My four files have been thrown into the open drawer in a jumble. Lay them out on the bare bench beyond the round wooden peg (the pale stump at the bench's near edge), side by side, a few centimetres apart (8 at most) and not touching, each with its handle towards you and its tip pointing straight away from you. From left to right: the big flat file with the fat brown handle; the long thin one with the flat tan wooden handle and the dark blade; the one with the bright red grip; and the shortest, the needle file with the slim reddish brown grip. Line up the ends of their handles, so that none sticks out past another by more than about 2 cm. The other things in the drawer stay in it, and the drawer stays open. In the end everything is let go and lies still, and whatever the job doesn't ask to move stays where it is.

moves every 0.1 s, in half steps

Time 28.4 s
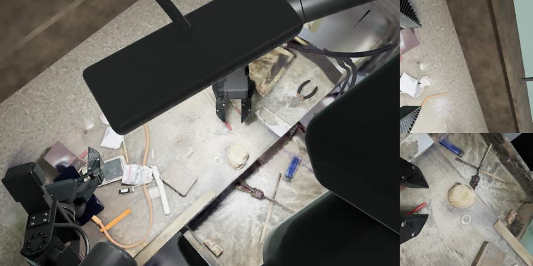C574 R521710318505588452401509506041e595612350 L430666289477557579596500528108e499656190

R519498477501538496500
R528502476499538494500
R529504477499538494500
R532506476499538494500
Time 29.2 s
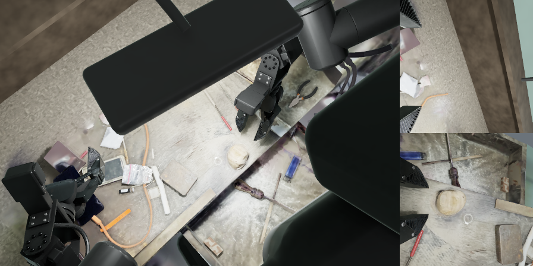C574 R532712309486589456421517559041e616613348 L430666289477557579596500528108e499656190

R523504465499538494500
R521504464500536493500
R521504464499536492500
R518504461499538494500
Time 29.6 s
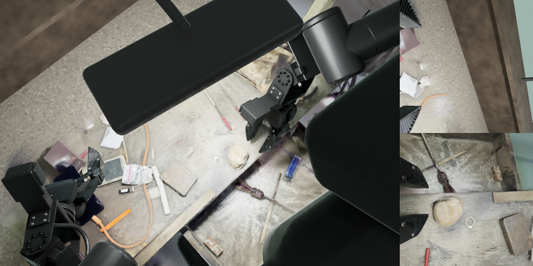C574 R537713303479590461441520578041e622617344 L430666289477557579596500528108e499656190

R519504464500538493500
R519504460499538492500
R517504460500538493500
R516508457501536491500
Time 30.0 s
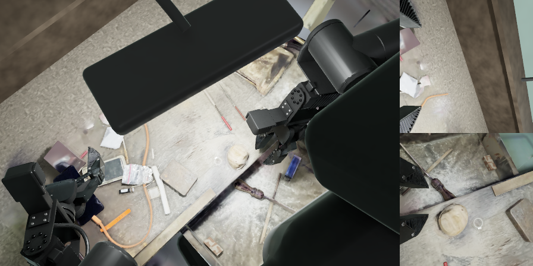C574 R541714296475592470467521592041e626625338 L430666289477557579596500528108e499656190

R513512455503536490500
R507518456502536487500e499564450
R506524457502538487500
R499532460503538485500
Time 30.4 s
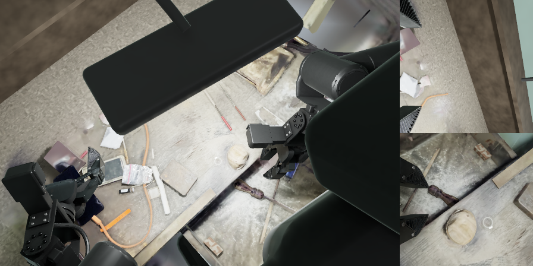C574 R543717288477595480494519598041e625636329 L430666289477557579596500528108e499656190

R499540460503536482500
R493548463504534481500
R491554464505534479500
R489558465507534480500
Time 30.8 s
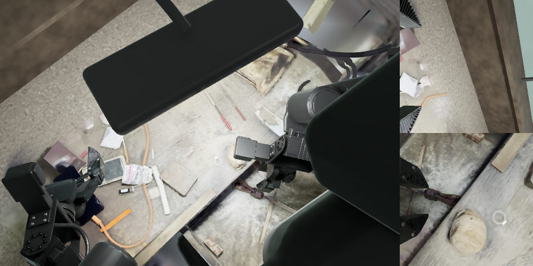C574 R542726283486599490521513597041e620647319 L430666289477557579596500528108e499656190

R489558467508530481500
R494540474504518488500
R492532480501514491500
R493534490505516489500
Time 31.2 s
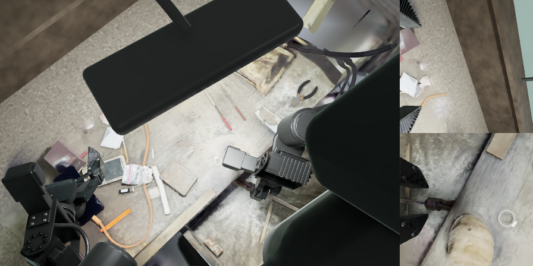C574 R540734279493600496535506593041e614652312 L430666289477557579596500528108e499656190

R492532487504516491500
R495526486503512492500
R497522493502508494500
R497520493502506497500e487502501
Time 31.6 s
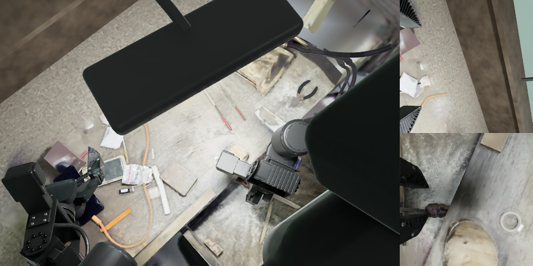C574 R539739277498600498542503591041e611655308 L430666289477557579596500528108e499656190

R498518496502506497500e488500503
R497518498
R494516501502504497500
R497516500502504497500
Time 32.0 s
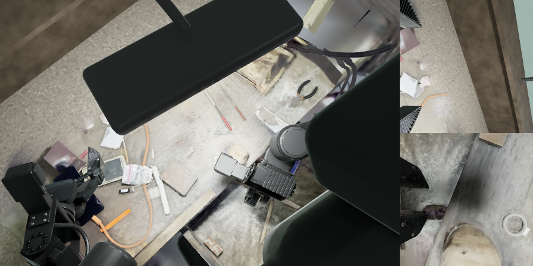C574 R538742276499600499544501590041e609655308 L430666289477557579596500528108e499656190

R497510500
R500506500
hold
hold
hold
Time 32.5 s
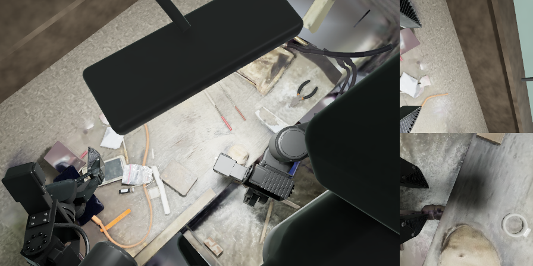C574 R538743276500600500545500589041e609656307 L430666289477557579596500528108e499656190

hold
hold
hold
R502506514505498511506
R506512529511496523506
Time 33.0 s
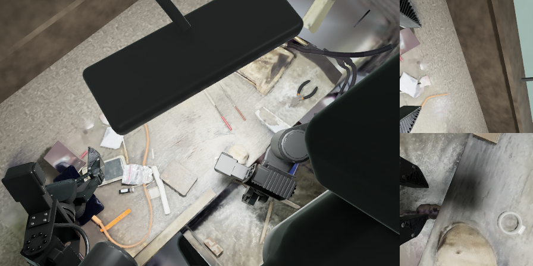C574 R537744279493600502544501590044e610655308 L430666289477557579596500528108e499656190

R516508519508496513505
R513514499
R500520497
R502524501
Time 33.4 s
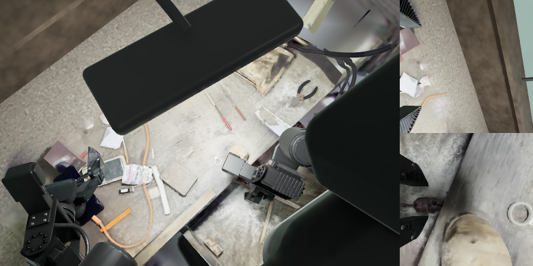C574 R539747280490599504543500590047e614654308 L430666289477557579596500528108e499656190

R502520501
R502516501
R500514500
R500514500
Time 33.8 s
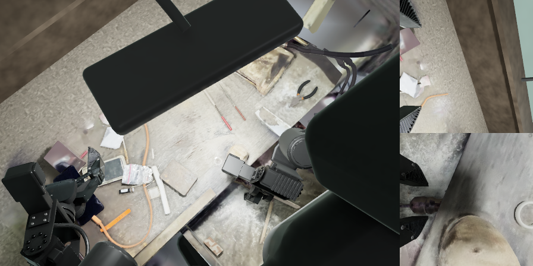C574 R539751280490599504543500590047e613654308 L430666289477557579596500528108e499656190

R500514500
R500510500
hold
hold
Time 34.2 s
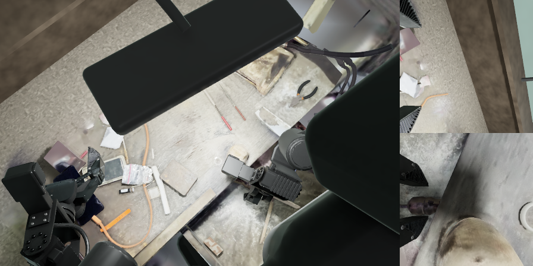C574 R539752280490599504543500590047e613655307 L430666289477557579596500528108e499656190

hold
hold
R499500502500500500460
R499500502500500500460
R500500500500500500462
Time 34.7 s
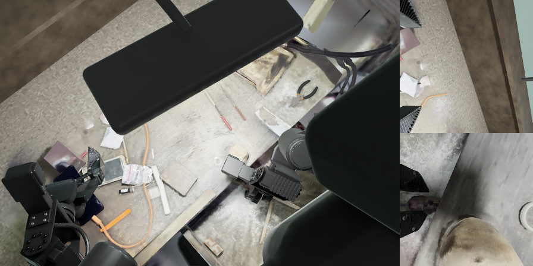C574 R539752280490599504543500590029e613655307 L430666289477557579596500528108e499656190

R500500500500500500472
R500500500500500500472
R500500500500500500472
R500480500
R500462500
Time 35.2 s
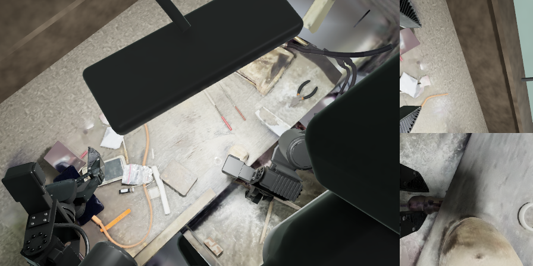C574 R539750279491599504543500590029e613655308 L430666289477557579596500528108e499656190

R498472503
R498490503
hold
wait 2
R507494493498490499490
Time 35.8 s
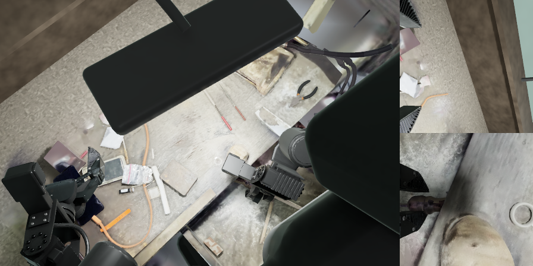C574 R539747279490599504542500591029e614654309 L430666289477557579596500528108e499656190

R516492485495478496490
R521496481492468497490
R521502481494462498490
R521502485494460498490
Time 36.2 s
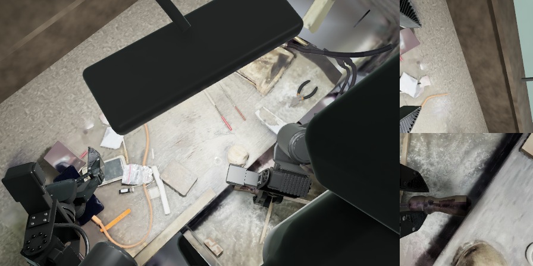C574 R544747275493600496519505598029e612652313 L430666289477557579596500528108e499656190

R517500483493462500490
R511494491493462503490
R510488493493460503490
R504476501495462506490
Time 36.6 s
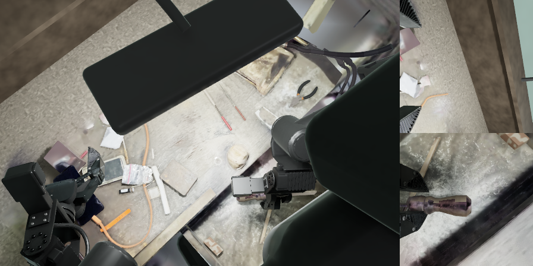C574 R546745272493599489491511599029e609650319 L430666289477557579596500528108e499656190

R499464504496462509490e489478536
R492448511496462509490
R483436520497462510490
R469422532501462513490
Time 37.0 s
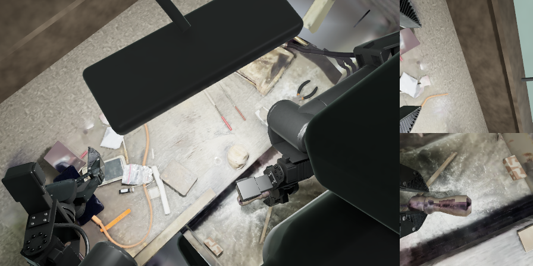C574 R545734274491598483464513592029e605643328 L430666289477557579596500528108e499656190

R466414537502462514490
R456408544503464517490
R451404551505464516490e454410578
R445414556507462515490e442398577
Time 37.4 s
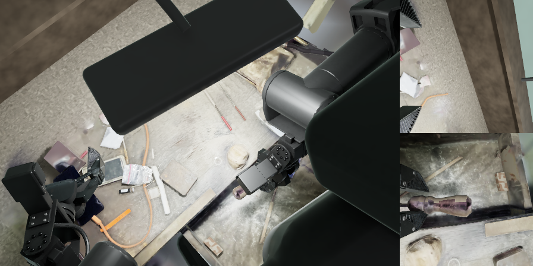C574 R537716281486597480439508579029e598630341 L430666289477557579596500528108e499656190

R441426558509460514490
R441448554511462513490
R446466545510462507490
R448490544511462505490e438412524
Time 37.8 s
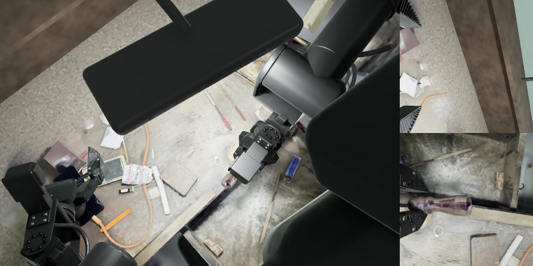C574 R526707290485597480420499559029e587612350 L430666289477557579596500528108e499656190

R447504543512460504490
R454518546511460498490
R454522543510462500490
R454524546510462500490
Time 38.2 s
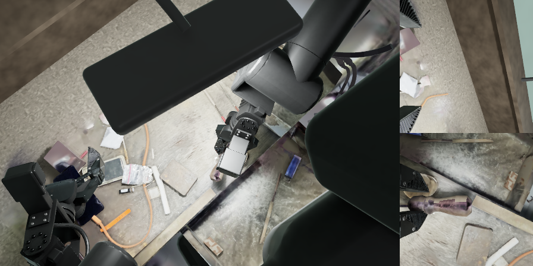C574 R515710297489598482406496534029e575599351 L430666289477557579596500528108e499656190

R457522543508462499490
R456518547508462499490
R456514547508462499490e474490491
R456512547507462500490e481500492
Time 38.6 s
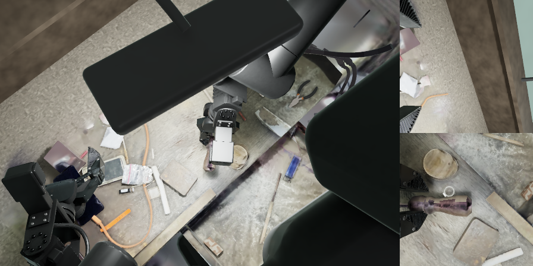C574 R506713305495599485400495505029e568594348 L430666289477557579596500528108e499656190

R458512541504464501490
R462512539506464499490
R461512543507462497490
R461512541507462497490e479528485
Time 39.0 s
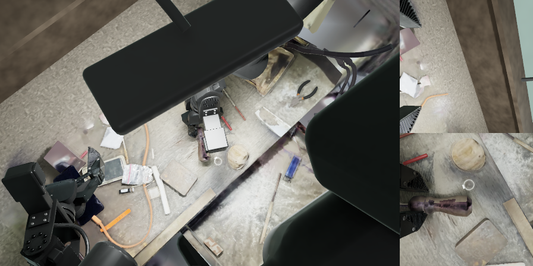C574 R499715313500599487403497476029e562595345 L430666289477557579596500528108e499656190

R462514539506462499490e483540483
R478512514500480500490
R482514512501484498490
R483518513501478496490
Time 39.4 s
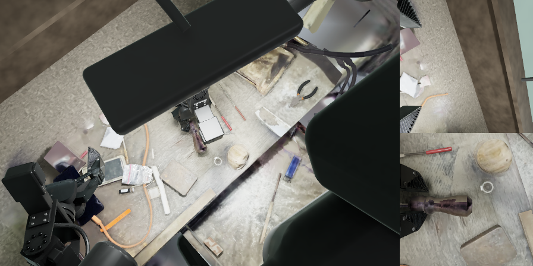C574 R494718317503599489409498458029e559600343 L430666289477557579596500528108e499656190

R482520519502480497490e487544481
R488514513501488498490e503544490
R491516499497496500490
R496516499500496500490
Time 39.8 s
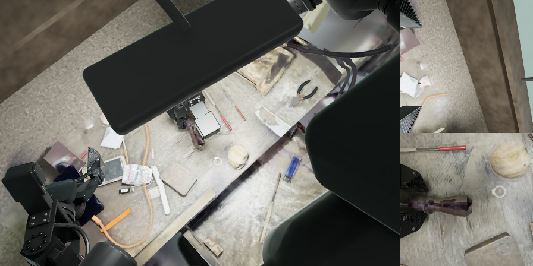C574 R492721319505599491413500451029e557606340 L430666289477557579596500528108e499656190

R496516499500494500490
R497516500e503534490
R498516503501496498490e505538489
R498516496
